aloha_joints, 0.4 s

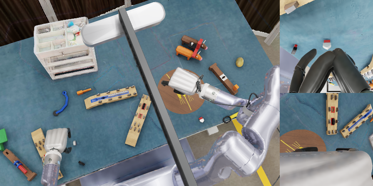R joints 32 -67 -7 -97 -98 73 -21, 345 -205 158, 12 39 -91, 62 69 38, 40, tips -15 95 117, -32 123 143, -31 74 86, -43 74 67, -58 71 57. L joints -29 -79 3 -106 56 62 39, 303 244 43, -13 -48 -87, 97 -24 -1, 38, tips 22 93 121, 45 121 143, 34 77 77, 47 83 63, 62 81 51. Camera -24 59 1262, 33 -12 -94, -35 -94 0
[-0.509, -1.383, 0.059, -1.848, 0.973, 1.074, 0.673, 0.41, 0.022, 0.093, 0.121, 0.045, 0.121, 0.143, 0.034, 0.077, 0.077, 0.047, 0.083, 0.063, 0.062, 0.081, 0.051, 0.561, -1.161, -0.116, -1.693, -1.703, 1.276, -0.359, 0.41, -0.015, 0.095, 0.117, -0.032, 0.123, 0.143, -0.031, 0.074, 0.086, -0.043, 0.074, 0.067, -0.058, 0.071, 0.057]

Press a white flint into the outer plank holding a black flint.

[-0.504, -1.434, 0.058, -1.809, 0.969, 1.086, 0.688, 0.47, 0.022, 0.093, 0.121, 0.045, 0.121, 0.143, 0.034, 0.077, 0.077, 0.047, 0.083, 0.063, 0.062, 0.081, 0.051, 0.561, -1.161, -0.116, -1.693, -1.703, 1.276, -0.359, 0.46, -0.015, 0.095, 0.117, -0.032, 0.123, 0.143, -0.031, 0.074, 0.086, -0.043, 0.074, 0.067, -0.058, 0.071, 0.057]
